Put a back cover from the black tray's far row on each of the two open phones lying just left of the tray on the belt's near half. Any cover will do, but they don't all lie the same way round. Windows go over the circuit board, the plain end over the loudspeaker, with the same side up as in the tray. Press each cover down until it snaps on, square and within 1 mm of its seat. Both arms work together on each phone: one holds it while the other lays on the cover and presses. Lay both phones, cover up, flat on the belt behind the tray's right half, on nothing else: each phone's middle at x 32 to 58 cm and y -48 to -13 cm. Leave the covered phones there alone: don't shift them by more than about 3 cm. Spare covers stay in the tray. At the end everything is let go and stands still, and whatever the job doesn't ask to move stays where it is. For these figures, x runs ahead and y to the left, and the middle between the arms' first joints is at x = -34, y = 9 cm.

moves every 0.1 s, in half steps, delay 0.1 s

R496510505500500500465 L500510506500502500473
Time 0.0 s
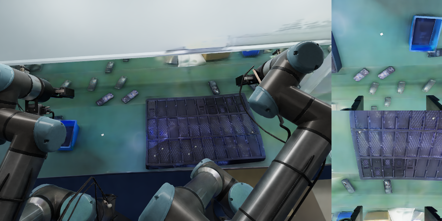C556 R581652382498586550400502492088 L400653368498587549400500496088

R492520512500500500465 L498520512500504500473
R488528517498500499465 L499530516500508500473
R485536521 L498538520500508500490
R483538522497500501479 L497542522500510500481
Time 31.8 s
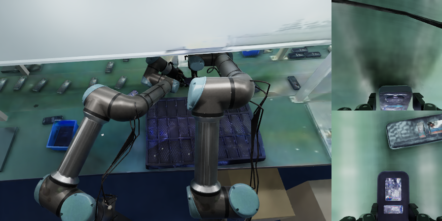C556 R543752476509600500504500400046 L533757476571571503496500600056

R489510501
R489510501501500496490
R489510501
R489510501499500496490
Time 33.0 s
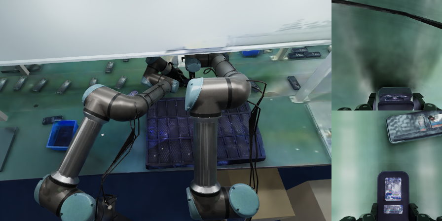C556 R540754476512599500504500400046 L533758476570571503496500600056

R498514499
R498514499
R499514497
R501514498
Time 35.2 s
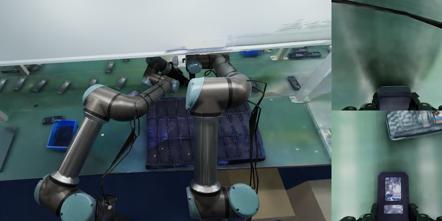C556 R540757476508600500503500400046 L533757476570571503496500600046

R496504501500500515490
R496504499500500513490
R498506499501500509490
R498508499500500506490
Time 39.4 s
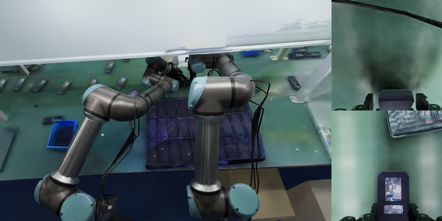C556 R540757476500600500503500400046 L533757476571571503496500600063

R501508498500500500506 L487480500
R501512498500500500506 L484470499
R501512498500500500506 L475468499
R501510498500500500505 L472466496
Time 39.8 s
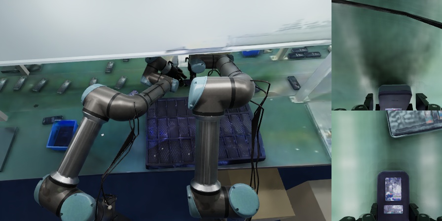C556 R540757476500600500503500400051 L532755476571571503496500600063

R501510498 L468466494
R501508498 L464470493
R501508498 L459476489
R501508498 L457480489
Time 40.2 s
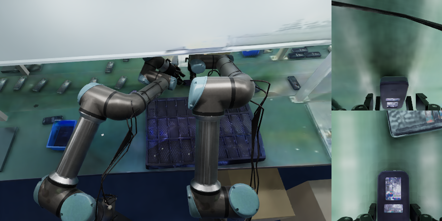C556 R540757476500600501503501400052 L529751476571571503496500600063

R503496499 L454488486498498499500
R504482499 L454492486
R506470500 L453496483
R511458499 L453498483500496500500
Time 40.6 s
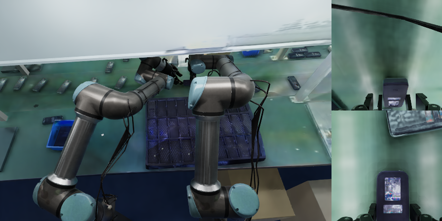C556 R540758476500600500503500400052 L524749474571571503495500600063

R515448498 L453498483
R516448497 L453500483
R521454488502508501500 L451500483
R523462480502516501500 L451502483
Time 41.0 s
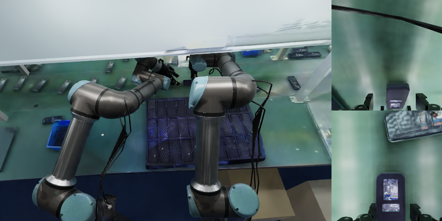C556 R542752475500600500503500400052 L518748472571571504494500600063

R525470472502524501500 L451502483500498500500
R527476468501528503500 L451502483
R529480467501530503500 L451502483500496500500
R530482465501532503500 L451502483
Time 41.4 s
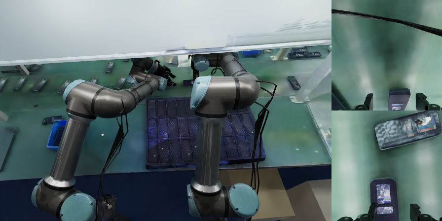C556 R544750472500600500495500400052 L513748470571571505493500600063

R530484463501532503500 L451502483
R530484463501532503500 L451502483
R528486463502532501500 L453500481498496499500
R528486463502532501500 L453500481
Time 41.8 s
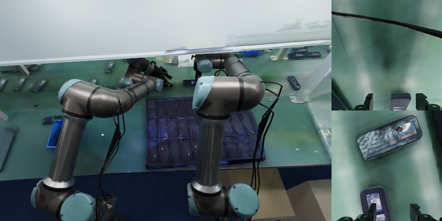C556 R547748468499600501482500402052 L507748469571571506492500600063

R529486461502532501500 L453500481
R531486461501532503500 L453502483
R531486461501532503500 L451502483
R531486461501532503500 L451502483500498500500
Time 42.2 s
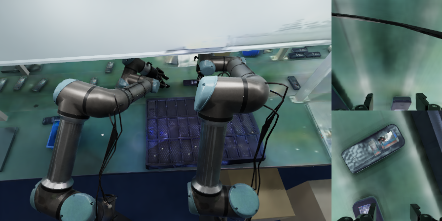C556 R551747463498600501468501405052 L501748466571570507491500600063

R528488463501532503500 L451502483
R528488463502532501500 L451502483500496500500
R528488463502532501500 L452500481
R531490461502532501500 L453500481
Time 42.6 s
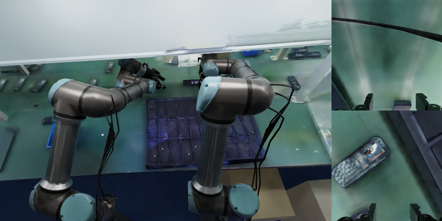C556 R555746458498600502456500410052 L495748465571570507489500599063

R531490461501532503500 L453500481
R531490461501532503500 L453502481500498500500
R531492461501532503500 L453502483
R529492461501532503500 L451502483500496500500
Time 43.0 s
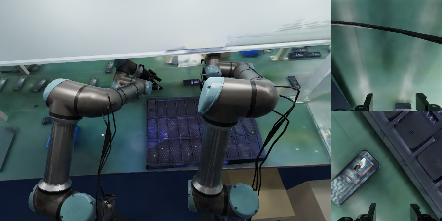C556 R558746453497600502444500417052 L490748463570570508489500599063

R529494461502532501500 L451502483
R529494461502532501500 L451502483
R531494461502532501500 L452502481
R531494461501534503500 L452502481500498500500
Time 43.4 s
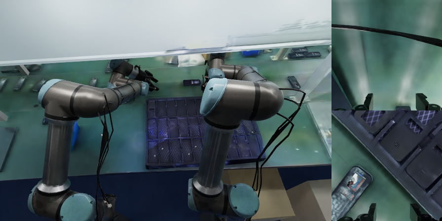C556 R561745449497600503435500424052 L485748461570570509487500599063

R531496461501532503500 L453500481
R531496461501534503500 L452500481498496499500
R531496461501532503500 L451500483
R528496463502532501500 L453502483
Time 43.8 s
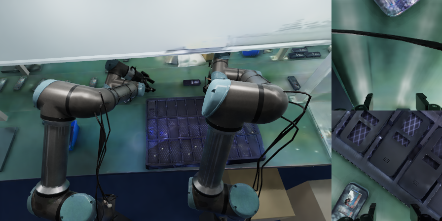C556 R565745444496600504425500433052 L479747459570570510486500599063

R529496461502532501500 L453502483500492500500
R529496461502532501500 L453502483500488500500
R531496461502532501500 L453502483500484500500
R531496461501532503500 L451502483499482502500
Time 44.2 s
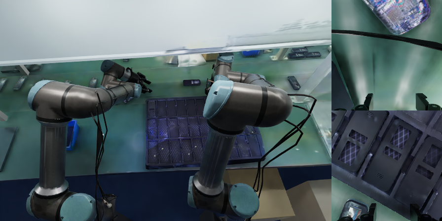C556 R568746440497600505417500444052 L474747457570570512484500599063

R531496461501532503500 L451502483499480502500
R531496461501532503500 L451502483500478500500
R531496461501532503500 L451502483500478500500
R531496461502532501500 L451502483500476500500
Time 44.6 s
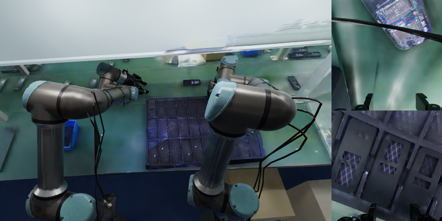C556 R572746434496600505410499457052 L467747455568571518475500597063

R528496463502532501500 L451502483498476499500
R524496470502528501500 L451502483498476499500
R520496477502522501500 L451502483498476499500
R516496482502516501500 L451500483500478500500
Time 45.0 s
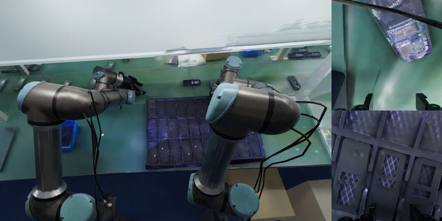C556 R575746430496600506406499467052 L462747454567571524466500594063

R512496487502512501500 L451500483500478500500
R510496488502510501500 L451500483500478500500
R509496490502510501500 L453502483500476500500
R509496490502508501500 L451502483500476500500
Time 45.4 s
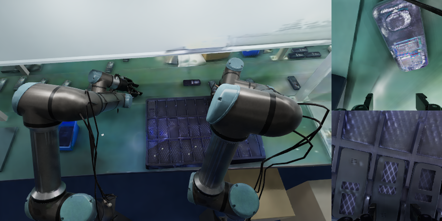C556 R576746428497600507404499472052 L457747452564570530458500591063

R509496490502508501500 L451502483500476500500
R507496490500508500500 L451502483498476499500
R507496492500508500500 L451502483498476499500
R507496492500508500500 L453502483498478499500
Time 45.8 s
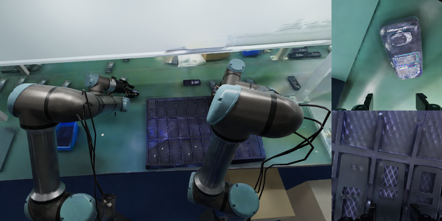C556 R577746427497600507403498475052 L451747450561570536449500586063

R509496492500508500500 L455502484500480500500
R508496494500508500500 L462502486500482500500
R508496494502508501500 L466502487500484500500
R508496494502506501500 L468502488500484500500
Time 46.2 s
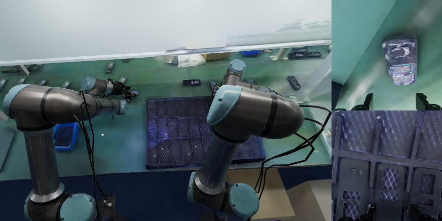C556 R578746426497600507402498478052 L446747448558570541442500581063

R506496494 L474502490500488500500
R506496494502506501500 L478502491500490500500
R507496492500506500500 L481502492498492499500
R507496492500508500500 L483502493497492501500
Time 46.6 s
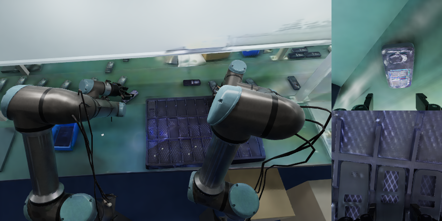C556 R579746425497600508402498481052 L443747447555570545437500578063

R509496492500508500500 L485502493497494501500
R509496490500508500500 L485502493499494502500
R509496490500508500500 L487504494500494500500
R509496492502508501500 L487504494500494500500
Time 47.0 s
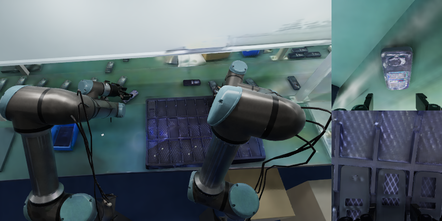C556 R579746424497600508401498484052 L441746447554571546435500576063

R506496494502508501500 L487504494500494500500
R506496495 L487502494500494500500
R503496497 L485502493500494500500
R503496499 L485502493500494500500
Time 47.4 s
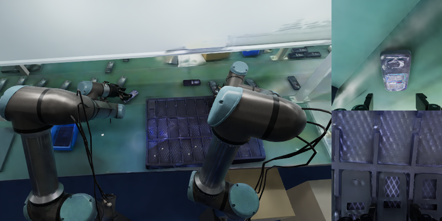C556 R580746423497600508401498486052 L440747446553571547433500575063

R502496501 L485502493498494499500
R502496501 L489502495
L489502495
L491502495500496500500
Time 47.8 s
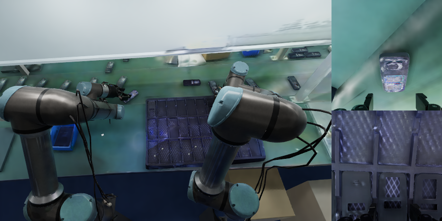C556 R580745423497600508401498487052 L439746446552571548432500573063

L491504495
L491504495
L491504495500496500500
L491502495
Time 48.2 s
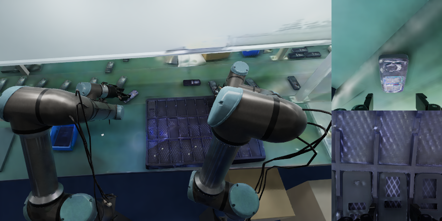C556 R580745423497600509401498487052 L438746446551570549431500572063

L491502495498494499500
L491502495
L491502495
L491502495500496500500
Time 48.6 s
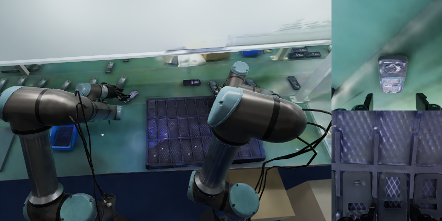C556 R580745423497600509401498487052 L437746445550570550430500571063

L489504495
L489504495500496500500
L491504495
L491502495
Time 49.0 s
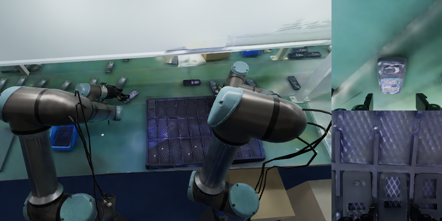C556 R580745423497600509401498487052 L436746445550570551428500570063

L493502496
L495502496
L497502497
L497504497
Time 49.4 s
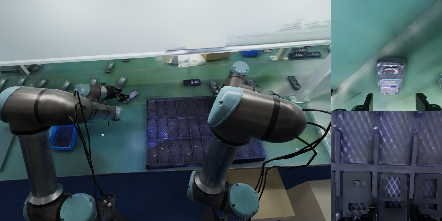C556 R580745423497600509401498487052 L435747445549570551428500569063

L499502497
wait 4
R499508502 L499512497
R497516501498500499500 L498522493
R497522501 L499534491499502502500
R497524501 L498544487499504502500
R499522502 L499544489
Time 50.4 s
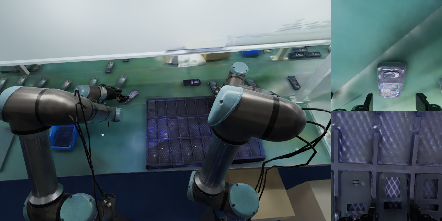C556 R580747423497600508401498487052 L435749444549571551428500569063

R500522500 L499542491
R500520500 L500538494
R498520499 L499536496
R498516499 L501532498
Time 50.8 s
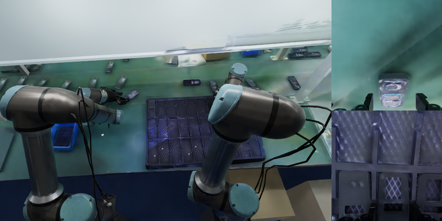C556 R580749424497600508401498487052 L434753443549571550429500570063

R498512499 L501530498
R499508497 L500524500
R499506497 L500518500
R499504497497500501460 L500512500498500499460
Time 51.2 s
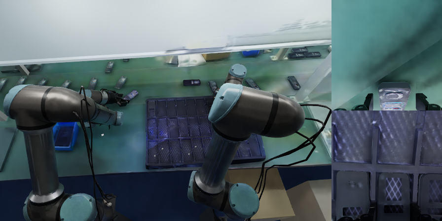C556 R580750424497600508401498487052 L434756443549571550429500570063

R500502500497500501460 L500506500500500500460
R500500500497500501460 L500504500500500500460
R500500500
R499502497500500500460 L502502501500500500460
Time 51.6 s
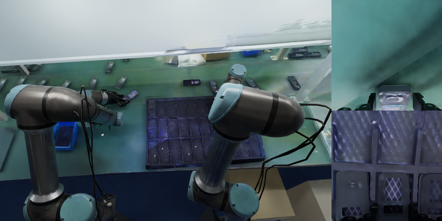C556 R580751424497600507401498487046 L434757442549571550429500570045

R499502497500500500460 L502502501500500500460
R499494497500500500460 L502490501500500500460
R499484497 L500478500500500500460
R499476497 L500466500
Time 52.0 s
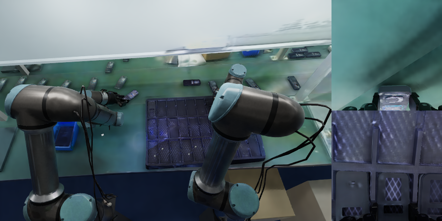C556 R580751424497600507401498487046 L434757442549571550429500570045

R501470498496500499490 L500456500
R501470503497500497490 L500462500
R503472503495500496490 L500470500
R501478503 L501480498
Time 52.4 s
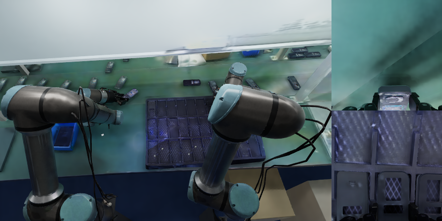C556 R580749423497600506401498487046 L434753443549571550429500570045

R501480503 L501486498
R501482503497500497490 L501490498
R501484503 L501492498
R501484503497500497490 L500494500
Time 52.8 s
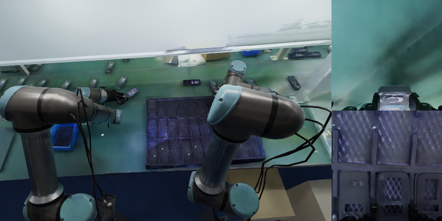C556 R580747423498600504401498487046 L434752443549571550429500570045

R501484503 L500494500
R502484501497500497490 L500494500
R504484501 L500496500
R504486501497500497490 L500496500
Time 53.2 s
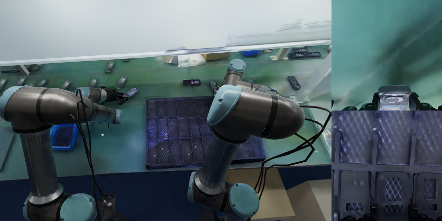C556 R580746423499600502401499487046 L434751443549571550429500570045

R503486503
R501488503
R501488503496500499490
R501490503
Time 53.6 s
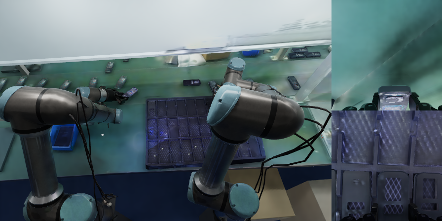C556 R580745423500600501401500487046 L434750443549571550429500570045

R501492503
R501494503
R501496503
R501496503
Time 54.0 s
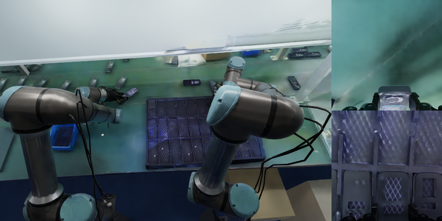C556 R580744423500600499401500487046 L434750443549571550429500570045

hold
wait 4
R490500505502486501490 L511502504500506500490
R480500511502472501490 L524502505498512499490
R470500516502460501490 L535502509498516499490
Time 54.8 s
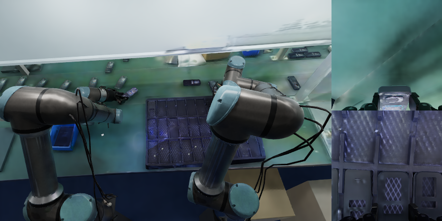C556 R580744424500600500401500486046 L435750443550571550429500571045

R464502522500452500490 L543500511498520499490
R461502524500446500490 L548500513500522500490
R459502525500444500490 L550500514500522500490
R459502525500444500490 L550500514500524500490
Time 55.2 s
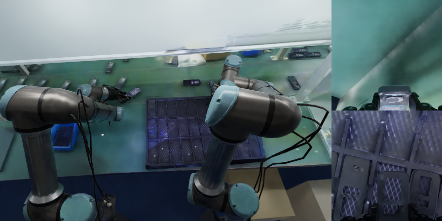C556 R576743426500600500405500468046 L439751444553571546435500576045

R457502524500442500490 L550500514500524500490
R457502524500442500490 L550502514500524500490
R457502524500442500490 L550502514500524500490
R457502524500442500490 L550502514500522500490
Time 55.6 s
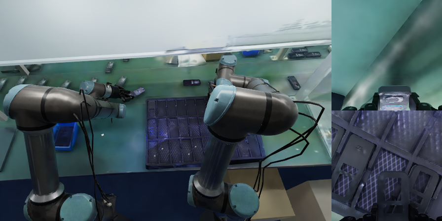C556 R570744429500600500417500444046 L445751446558571540443500582045

R457502524500444500490 L551500512500522500490
R459502525500444500490 L551500512500522500490
R459502525500444500490 L551500512500524500490
R459502525500442500490 L550500514500524500490
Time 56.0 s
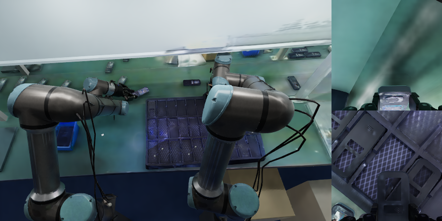C556 R565744432500600500433500426046 L451751447562571534451500587045

R457502524500442500490 L550500514500524500490
R457502524500442500490 L550500514500524500490
R457502524500442500490 L551500512500522500490
R462502522500450500490 L551502512500522500490
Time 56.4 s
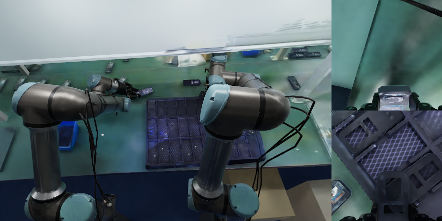C556 R560744435500600501452500412046 L457751449565571528460500592045

R467502519500456500490 L551502512500524500490
R472502516500462500490 L551502510500524500490
R477502514500470500490 L551502510500524500490
R482502511498476499490 L551500510500524500490
